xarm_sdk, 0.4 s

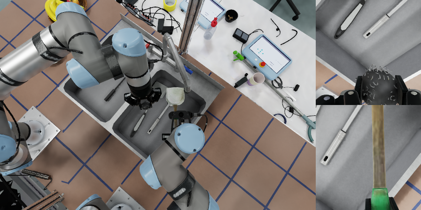R 530 -301 261, -1 0 -100, 64 -77 -1, 22. L 545 -118 348, -22 -26 -94, 76 -65 0, 40. Camera 492 -229 976, 13 12 -98, 64 -77 -1
right.set_servo_cartesian([530.4, -300.6, 261.0, -179.7, 0.3, 39.6])
right.set_gripper_position(211)
left.set_servo_cartesian([544.6, -117.7, 348.5, 179.8, 20.0, 49.1])
left.set_gripper_position(383)

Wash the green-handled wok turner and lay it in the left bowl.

right.set_servo_cartesian([430.4, -248.4, 292.4, -179.8, 0.2, 49.0])
right.set_gripper_position(0)
left.set_servo_cartesian([544.6, -117.7, 348.5, 179.8, 19.9, 49.2])
left.set_gripper_position(0)
